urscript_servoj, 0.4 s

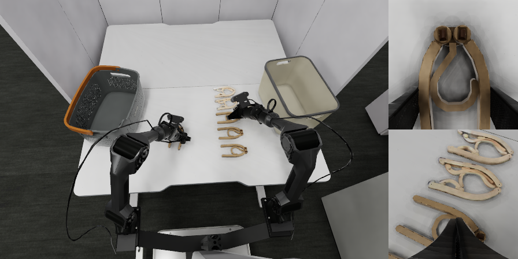R joints 8 112 -64 48 10 -58, 475 -201 89, 61 25 -75, 39 -92 1, 0. L joints -30 118 -66 7 23 -19, 376 103 14, 31 -11 -95, -33 -95 1, 67. Camera -117 46 993, 48 -3 -88, -6 -100 0
servoj([0.1414, 1.9589, -1.1206, 0.8424, 0.1737, -1.0156]) # right
rq_move(255) # right
servoj([-0.5160, 2.0639, -1.1453, 0.1196, 0.3961, -0.3308]) # left
rq_move(85) # left

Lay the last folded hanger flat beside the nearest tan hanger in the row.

servoj([-0.5624, 1.9667, -1.2065, 0.0818, 0.5604, -0.2578]) # left
rq_move(112) # left
